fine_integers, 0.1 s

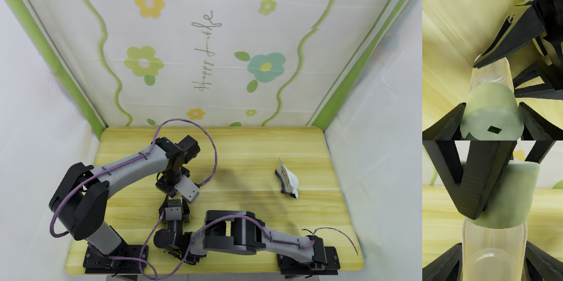R 200 137 38, 100 6 -4, 6 -100 3, 53. L 209 135 99, 0 3 -100, -85 53 2, 46. Camera -128 24 908, 56 -2 -83, 0 -100 2
20024,13704,3832,-22442,-1066,-21668,5297,20922,13516,9905,-15147,27365,500,4563

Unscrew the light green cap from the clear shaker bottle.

20350,13526,3985,-22450,-848,-21739,3777,20804,13257,9886,-15278,27411,372,2746
